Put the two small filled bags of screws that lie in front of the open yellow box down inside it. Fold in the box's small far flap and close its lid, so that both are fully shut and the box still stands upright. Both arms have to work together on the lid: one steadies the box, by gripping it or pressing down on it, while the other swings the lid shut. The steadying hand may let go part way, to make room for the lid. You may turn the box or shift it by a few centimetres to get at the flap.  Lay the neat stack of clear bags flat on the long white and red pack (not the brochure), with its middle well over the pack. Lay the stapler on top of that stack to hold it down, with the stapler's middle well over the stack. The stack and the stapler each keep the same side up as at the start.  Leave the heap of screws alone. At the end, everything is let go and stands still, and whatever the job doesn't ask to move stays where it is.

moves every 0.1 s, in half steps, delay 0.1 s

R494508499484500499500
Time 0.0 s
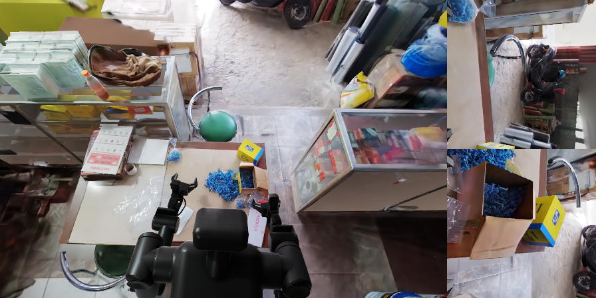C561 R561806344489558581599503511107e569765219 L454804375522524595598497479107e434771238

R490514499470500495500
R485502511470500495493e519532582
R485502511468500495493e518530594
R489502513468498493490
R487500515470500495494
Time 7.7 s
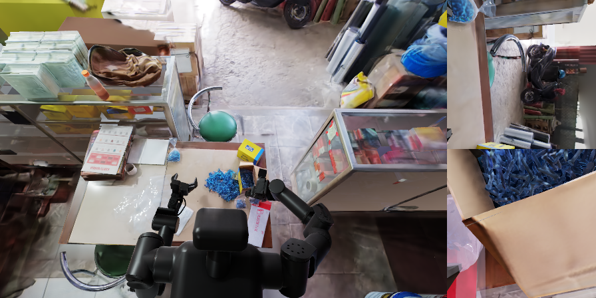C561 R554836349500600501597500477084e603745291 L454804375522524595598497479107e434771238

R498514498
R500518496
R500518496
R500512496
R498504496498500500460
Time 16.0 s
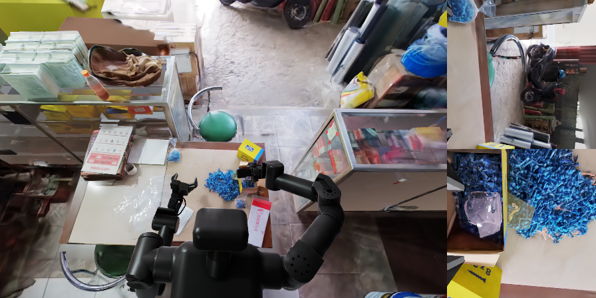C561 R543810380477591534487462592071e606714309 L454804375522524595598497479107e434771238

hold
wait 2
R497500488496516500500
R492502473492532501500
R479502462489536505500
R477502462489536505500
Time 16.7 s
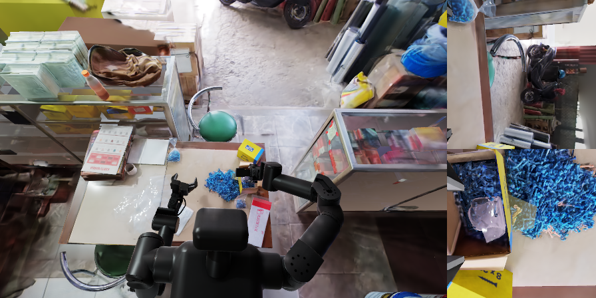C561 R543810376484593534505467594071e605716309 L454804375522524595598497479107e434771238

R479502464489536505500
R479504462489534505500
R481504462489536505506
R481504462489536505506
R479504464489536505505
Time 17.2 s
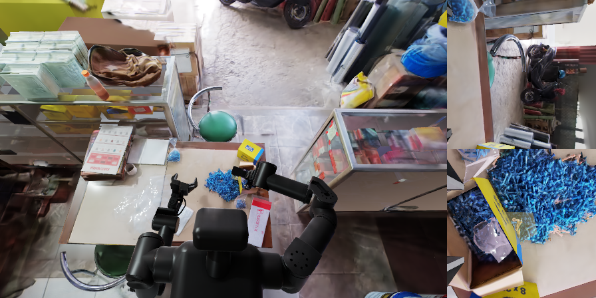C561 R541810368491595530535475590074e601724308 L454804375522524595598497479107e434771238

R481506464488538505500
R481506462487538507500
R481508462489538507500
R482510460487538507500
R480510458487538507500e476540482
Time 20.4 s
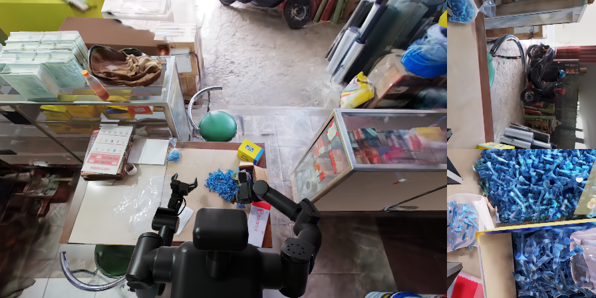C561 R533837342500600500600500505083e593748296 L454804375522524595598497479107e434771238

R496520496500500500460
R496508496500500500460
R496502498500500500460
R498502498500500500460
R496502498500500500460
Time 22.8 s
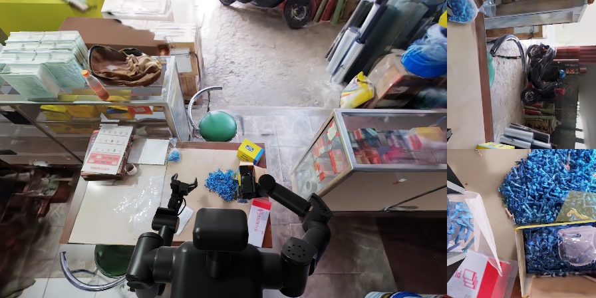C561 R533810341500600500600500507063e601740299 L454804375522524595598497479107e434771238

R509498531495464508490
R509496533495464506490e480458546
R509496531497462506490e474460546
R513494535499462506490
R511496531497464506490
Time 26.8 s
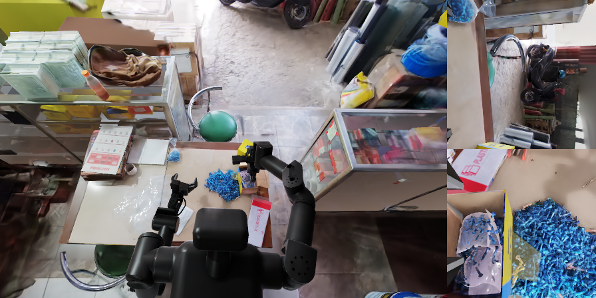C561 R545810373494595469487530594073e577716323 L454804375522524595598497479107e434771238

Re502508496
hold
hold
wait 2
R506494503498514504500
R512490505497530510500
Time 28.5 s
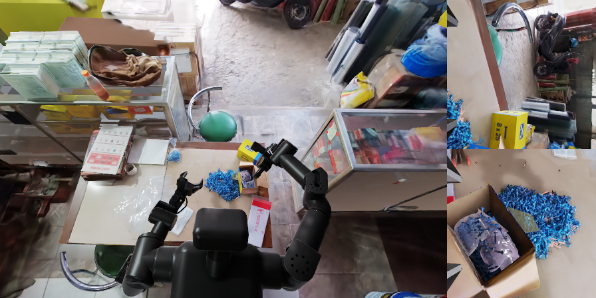C561 R551803377455587481540538583086e594716316 L468801372541533585590502456093e418768244

R515494509499536512505 L565478488493534511487
R511494509497534512500 L566478486493534511491
R509496509497534514505e524524474 L566478486493534511487
R511496511499536514500e525528472 L566480486493534511491
R509498509497536514505 L568484486493534511487
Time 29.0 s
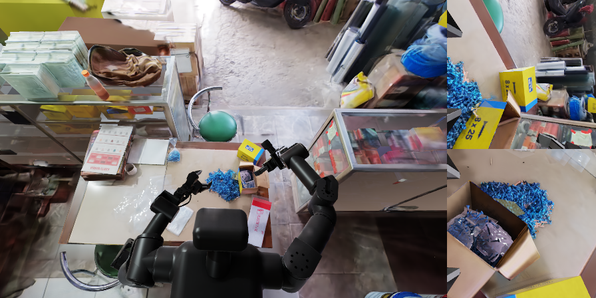C561 R554802380442581496559545567092e601720311 L485797368560545566572505431075e412766256

R509498509497536514500 L570488484493534511491
R509498511499534514505 L572494484493532511487
R511502509497532512500 L570502486493530513491
R505502507497522508500 L545506490495520510494
R505502507499520508500 L547510490497518508490
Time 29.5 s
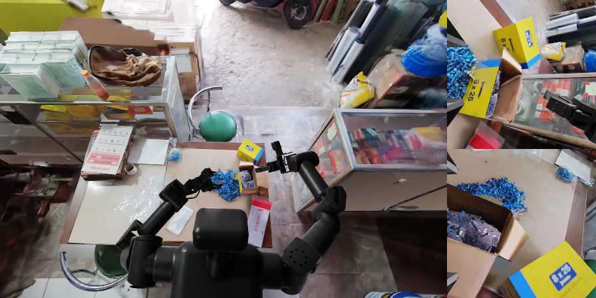C561 R556801382435574514571554545099e607725304 L503794364572555543548505413058e414764274

R507500509499526508500 L556522485493522509491
R507502507497522508500 L556520485493522507494
R505502507497520508506 L551520489495520508490
R507500511499524508506 L556526485495522510491
R509502507499522508500 L556526485495520510493
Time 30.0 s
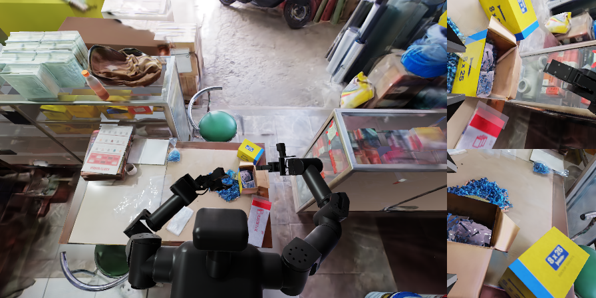C561 R557801385434570527575560529103e609728300 L518799360575561526530503405043e420763284

R506504503500514504500 L531518491497512506500
R504502502500512504500 L521518492497510506491
R502498504499512506500 L521522492497510506492
R506502505500510504500 L523518492497508506494
R504502504500508502500 L517518493497506506500
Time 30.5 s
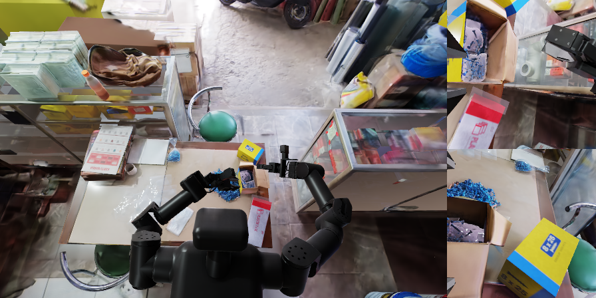C561 R558801386434567533575563520105e611730296 L527801359575564517521502402034e425762291

R504500504500508502500 L511516493498506504500
R502500502500506502500 L507516493498506504500
R504502502500506502500 L505516494498504504500
R502500502500506502500 L504516496500504504500
R504500502500506502500 L504516496500504504500
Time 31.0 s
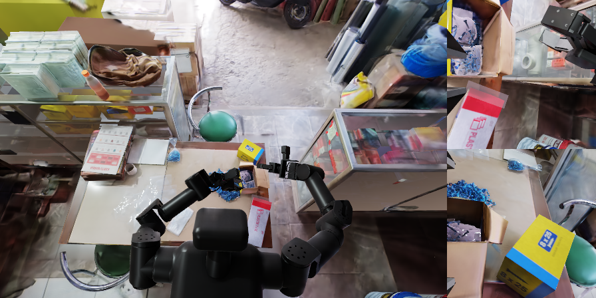C561 R559801386435566537575565516105e612731294 L531802358575566512515500401033e429761294

R502500502e499512492 L502516496
Re497510494 L496512496
L492512497
L490512497
L490512497
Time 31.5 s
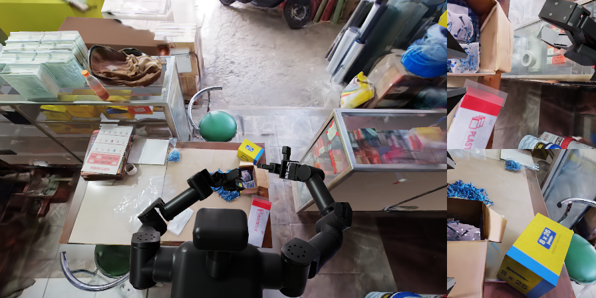C561 R559801386435566538574565514105e612732293 L533803357574566510513500401033e430761295

L490512497
L490512497
L492510499
L494506499
L496504500
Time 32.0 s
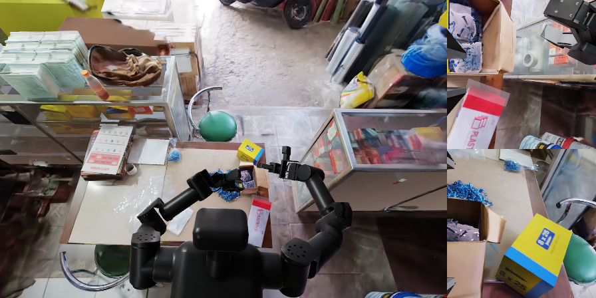C561 R559801387435566538574565514105e612732293 L532804357574567511514501401033e430760295

hold
hold
hold
L518524502
L536548505
L534544501
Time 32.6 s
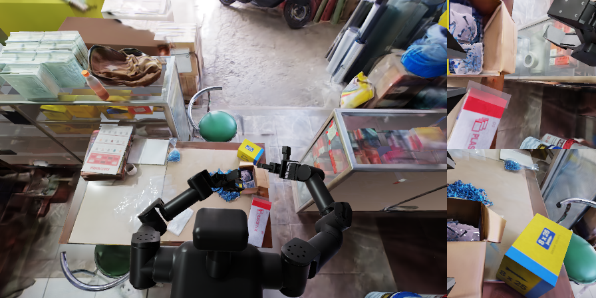C561 R559801387435566538574565514105e612732293 L535809358574567511514501401033e432761295

L532540503
L533538507
L532538501
L520520502e515492515
L516516501e509490517
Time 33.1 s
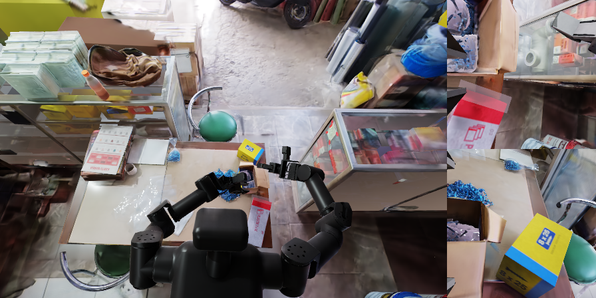C561 R559801387435566538574565514105e612732293 L541817358574566511514500401033e440762296

L513516507
L516518503
L514512501
L508504501500500500467
L504500500500500502467e499494508
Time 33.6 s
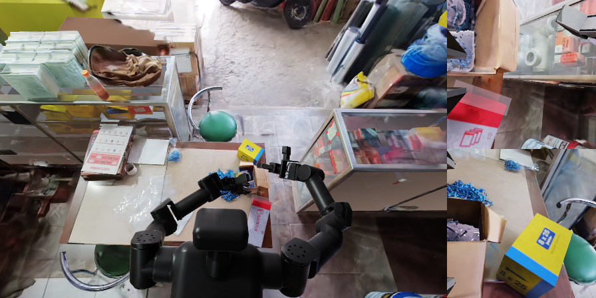C561 R559801387435566538574565514105e612732293 L544821359574567511514500401021e442760298

L502500500500500502479e499494508
hold
hold
hold
L498500498500510500498
L497500492500520500498
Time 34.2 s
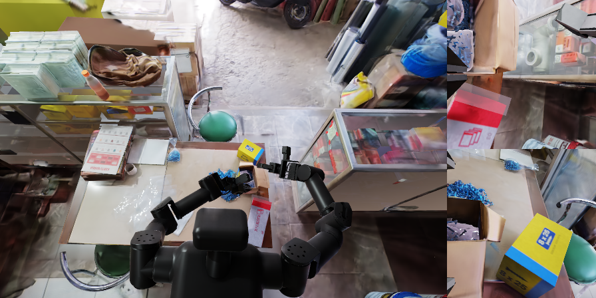C561 R559801387435566538574565514105e612732293 L545821358574567508511500401003e442759300

L497500488500528500498
L497500486500534500498
L495500489502530500498
L495500493502526500498e507474531
L496500498500514502498e504480522
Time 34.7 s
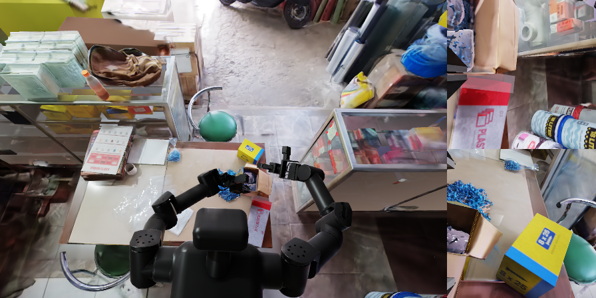C561 R559801387435566538574565514105e612732293 L544821355574566491488500401003e443756304

hold
hold
hold
hold
R489518515
R475536530
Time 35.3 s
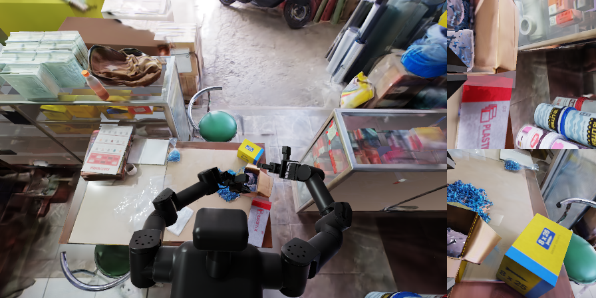C561 R559803387435566538575565514105e609733295 L543821355573567487484499401003e443754307

R462542537500498500500
R464540537
R465548529
R466556521
R475544510
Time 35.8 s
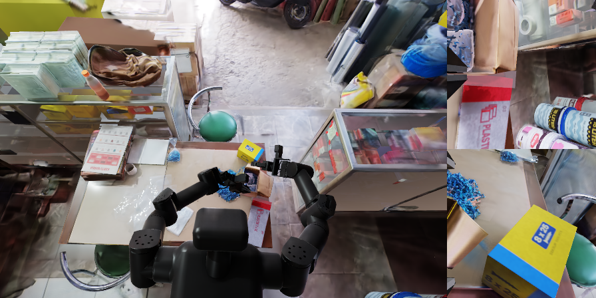C561 R551814394435566538575565514105e599736303 L543821355573567487484499401003e443754307

R473520508
R471504511
R475488514
R486474517
R491462515
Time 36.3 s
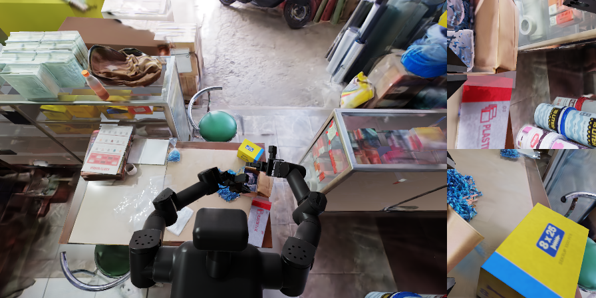C561 R545818396435567537575565514105e592738306 L543821355573567487484499401003e443753307

R487456513
R485456507
R484456503
R489458489502498500495
R498466478500500498495
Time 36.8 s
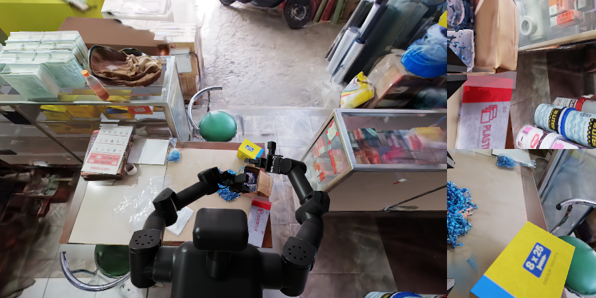C561 R542809397435567537575565515105e595737305 L543821355573567488484499401003e443753307

R505474466498502496481e536516461
R506480458499502494484e536520455
R504498454501504494474
R502512452499504492482
R502528456497502492479
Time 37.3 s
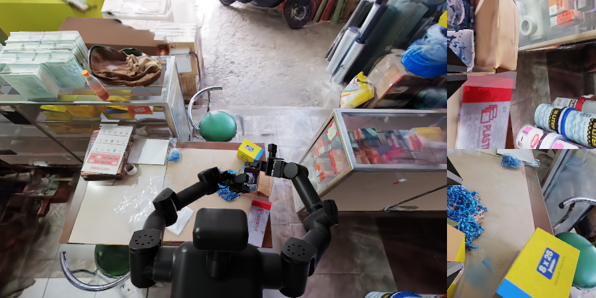C561 R543804389440570539579560512077e603739297 L543821355573567488484499401003e443753307

R499532468499502492487
R498530480500502496493
R493526487
R497518494
R496512498
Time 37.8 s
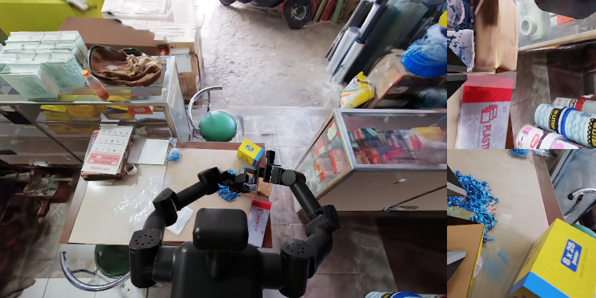C561 R542811383444573539581557511061e606742291 L543821355573567488484499401003e443753307

R516472479502504498495
R536436459504508498500
R551452450510514499483
R553490447512520499486
R544514432510520499491
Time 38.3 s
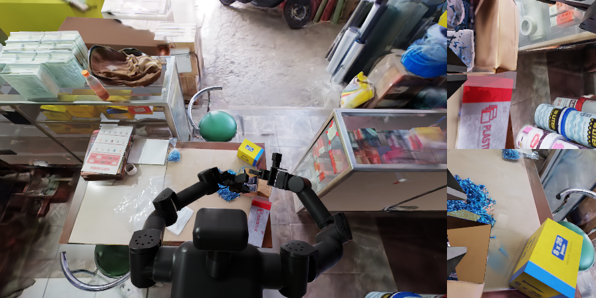C561 R549802377448571548583556507049e615740280 L543821355573567488484499401003e443753307

R546514434510520499484
R548514434512520499485e534484411
R546514436512520499490e528480416
R542516432510522499484
R544518432510522499486
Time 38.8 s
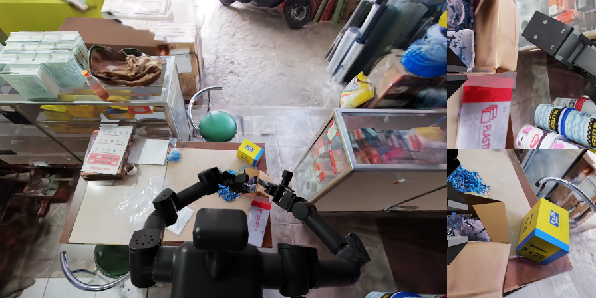C561 R561804363460564566583555498028e624736259 L543821355573567488484499401003e443753307

R540520435508520499491
R528536438510520499490
R519546442512520499492
R509552441508520501495
R504550454506516501492
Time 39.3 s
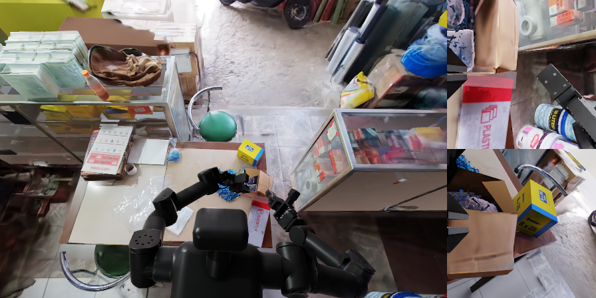C561 R570809350475555580583555489008e625735246 L543821355573567488484499401003e443753307

R497544468506512503493
R496536478504510502500
R496528482502508500500
R497520488504506500500
R499518490
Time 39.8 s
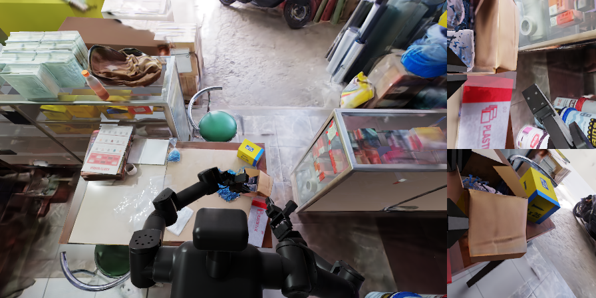C561 R570818344483551584582555483000e619743239 L543821355573567488484499401003e443753307

R499516490502504500500
R499512492e481516484
R497514490502504500500
R501514492502506500500
R499508494
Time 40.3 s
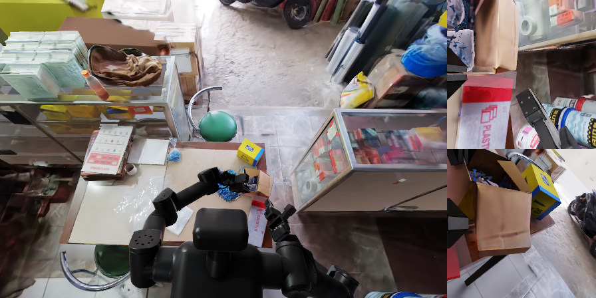C561 R570822342486549586581555482000e615747236 L543821355573567488484499401003e443753307

R498502498
hold
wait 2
R487522513505506494500
R474546526507512487500
R470542521503510490500
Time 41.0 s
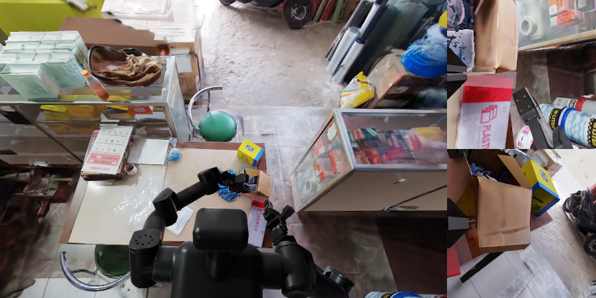C561 R569825343491548587583553480000e611751236 L543821355573567488484499401003e443753307

R480532538502506496500
R491534555
R492526545
R498514548
R499516558 Le495490510
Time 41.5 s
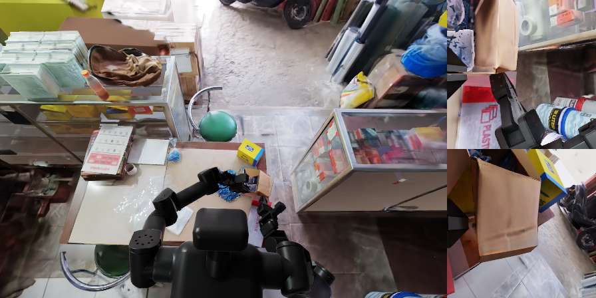C561 R565834352496547588583550477000e600761241 L543821355573567488484499401003e443753307

R516496544 Le495490512
R535478517 L498500504
R548468500498498500500 L497500506
R549462494 L498500504
R541446496496496498500e548460480
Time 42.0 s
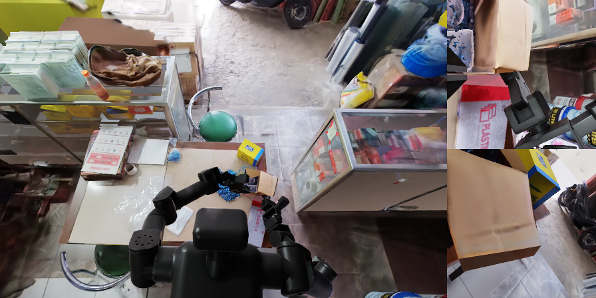C561 R571831358495548588583551477000e603759244 L544821354573567487483499401003e443752308

R531436495494494499500e552454481
R522444498498494500500
R504444500498490496500
R488438501495488493500
R485428507497488494500 Le497490510
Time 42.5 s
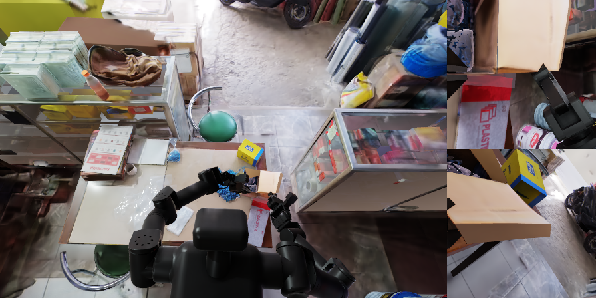C561 R575818357491552585585548480000e614749242 L543821355573567487484499401003e443752308

R471436511497486494500 Le497490510
R457446512495484491500
R450442516497484492500
R440454519499480488500
R432468522499476484500
